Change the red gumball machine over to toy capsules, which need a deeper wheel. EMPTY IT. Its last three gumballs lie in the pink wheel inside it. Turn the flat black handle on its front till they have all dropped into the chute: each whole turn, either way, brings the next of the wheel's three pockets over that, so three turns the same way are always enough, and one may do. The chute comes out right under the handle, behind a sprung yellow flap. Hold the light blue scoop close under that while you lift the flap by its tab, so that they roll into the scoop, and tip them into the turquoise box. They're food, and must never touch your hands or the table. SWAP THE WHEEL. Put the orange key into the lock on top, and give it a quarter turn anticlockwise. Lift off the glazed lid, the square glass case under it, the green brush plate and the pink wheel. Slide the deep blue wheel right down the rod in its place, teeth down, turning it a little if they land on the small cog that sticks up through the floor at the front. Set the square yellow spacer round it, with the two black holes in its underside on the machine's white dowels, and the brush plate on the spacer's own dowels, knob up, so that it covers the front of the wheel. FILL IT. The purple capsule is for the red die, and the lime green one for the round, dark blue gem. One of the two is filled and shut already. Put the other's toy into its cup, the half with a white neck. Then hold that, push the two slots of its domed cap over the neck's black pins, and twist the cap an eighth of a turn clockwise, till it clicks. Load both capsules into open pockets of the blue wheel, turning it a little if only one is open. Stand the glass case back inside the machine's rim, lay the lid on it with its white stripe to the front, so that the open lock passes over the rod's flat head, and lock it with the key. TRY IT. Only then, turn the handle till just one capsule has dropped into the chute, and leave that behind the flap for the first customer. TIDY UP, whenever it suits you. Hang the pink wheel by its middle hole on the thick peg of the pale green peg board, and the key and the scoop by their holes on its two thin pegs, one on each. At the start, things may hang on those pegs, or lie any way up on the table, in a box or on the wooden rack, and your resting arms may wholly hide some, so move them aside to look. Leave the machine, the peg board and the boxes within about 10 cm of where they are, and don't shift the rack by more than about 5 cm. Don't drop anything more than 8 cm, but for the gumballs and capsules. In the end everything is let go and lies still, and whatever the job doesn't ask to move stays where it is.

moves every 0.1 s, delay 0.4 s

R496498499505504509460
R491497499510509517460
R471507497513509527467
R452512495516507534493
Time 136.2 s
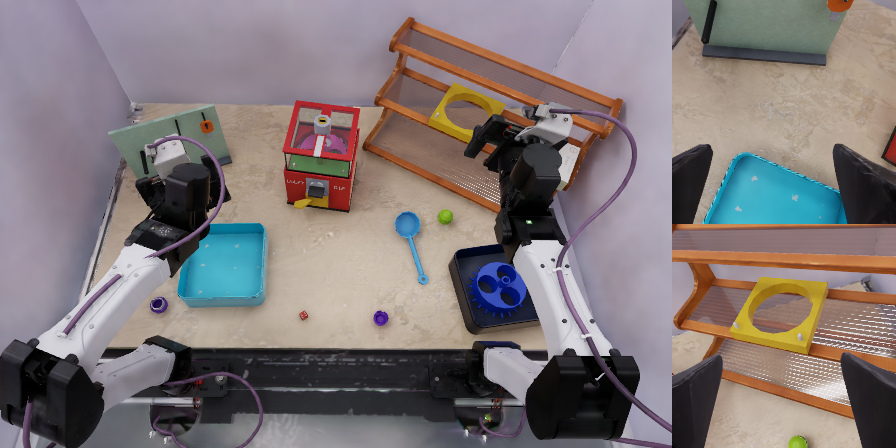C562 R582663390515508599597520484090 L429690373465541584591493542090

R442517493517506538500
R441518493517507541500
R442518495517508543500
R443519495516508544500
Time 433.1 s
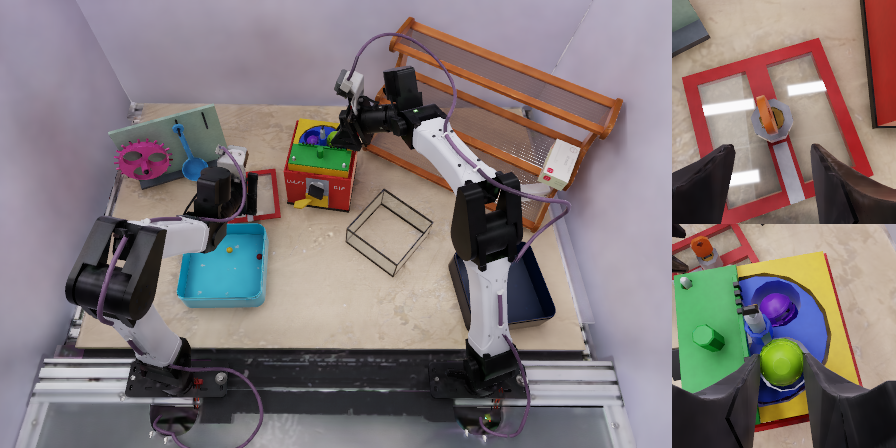C562 R501697414414544528531501595032 L448727395512550586599501485057

R500503500
hold
hold
hold
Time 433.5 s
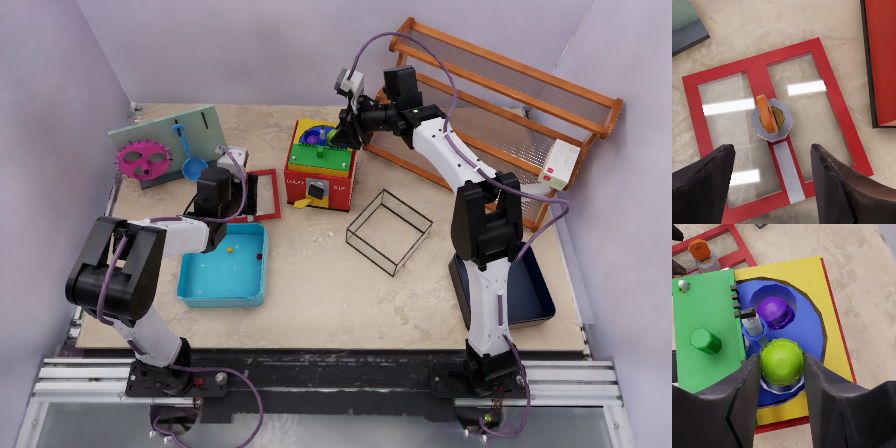C562 R501697415414543528531500595032 L448727395512550585599501485057

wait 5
R500501500499500500514
R500501501499500500510
R500501501499500500509
hold
hold
hold
R503499495497500499500
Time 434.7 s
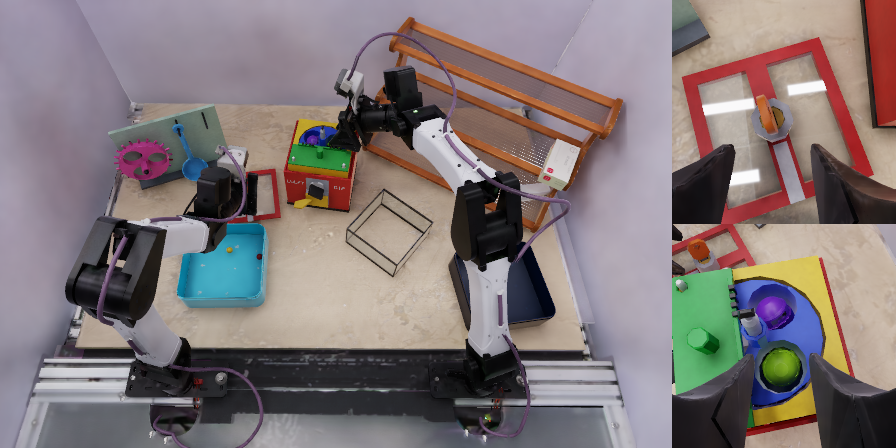C562 R501697415414543529531500595042 L448727395512550585599501485057

R506496491495499498500
R511483489495499498500
R516470487495499499500
R519456498502506501500
R521443511510512504500
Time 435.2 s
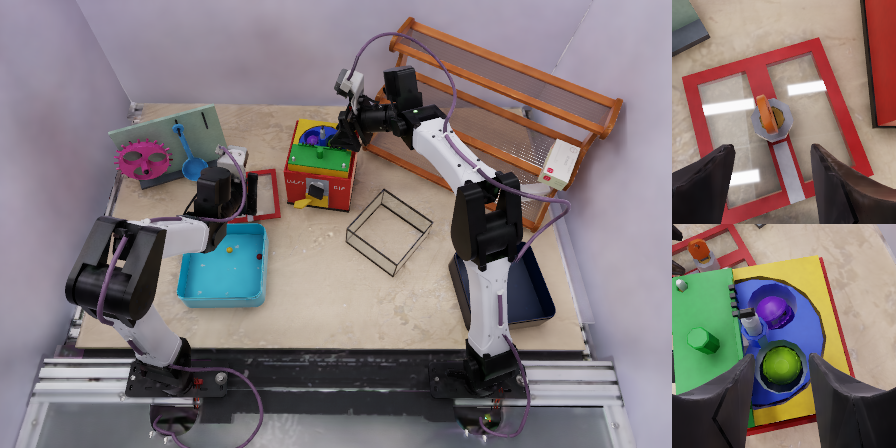C562 R501697415414543528532500595041 L448727395512550585599501485057

R523452505510520505500
R525466497508527504500
R530488485504536504500
R532496484504542504500
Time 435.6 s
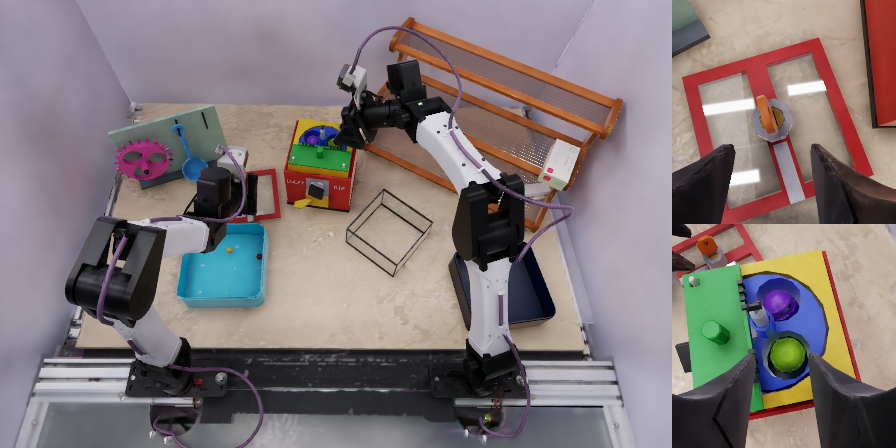C562 R504691414416545529534502594041 L448727395512550585599501485057

R538502477504551505500
R543502472505558505500
R549504463505564505500
R554505458506567505500
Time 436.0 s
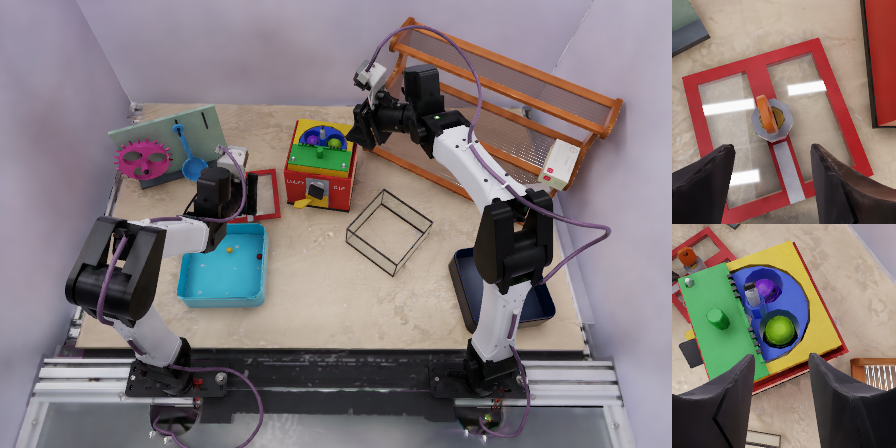C562 R513689407427545552558501581041 L448727395512550585599501485057

R557511453507569505500
R561518448506571505500
R561525444505569504500
R561531439504566502500
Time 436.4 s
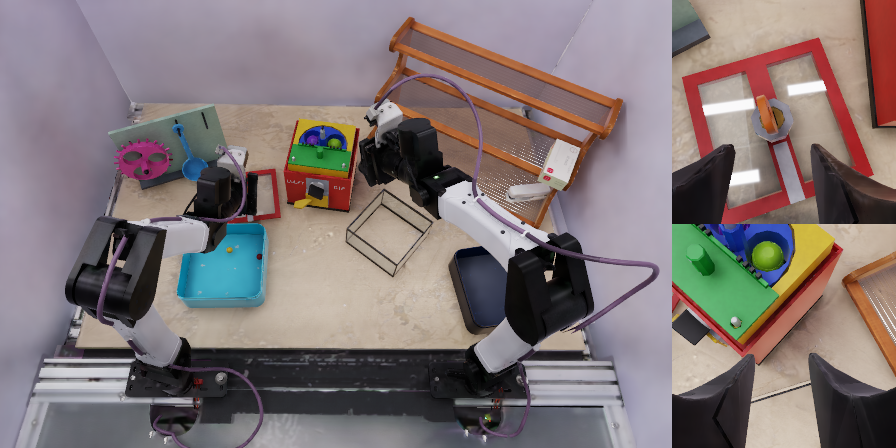C562 R521695393455548576586499551041 L448727395512550585599501485057

R557531443504559500500
R554529448504552498500
R546526460505544496500
R537518470506538496500
